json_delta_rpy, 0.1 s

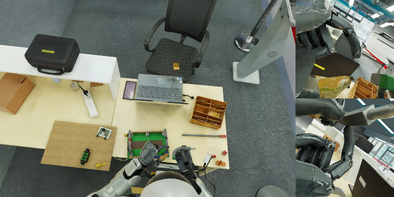R 317 -132 298, 37 53 76, 91 -6 -40, 11, tips 29 115 122, 18 134 132, 2 107 74, -19 110 78, -39 109 74. L 303 -57 303, 33 -86 -39, -75 1 -66, 32, tips 55 -111 116, 59 -149 129, 28 -105 68, 7 -114 72, -12 -119 68. Camera 74 43 1320, 46 1 -89, 5 -100 1

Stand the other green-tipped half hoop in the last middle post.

{"right": {"position": {"x": 0.9, "y": 2.2, "z": -3.4}, "rotation": {"roll": 2.6, "pitch": 1.9, "yaw": -0.2}, "grip": 0.00}, "left": {"grip": 0.30}}
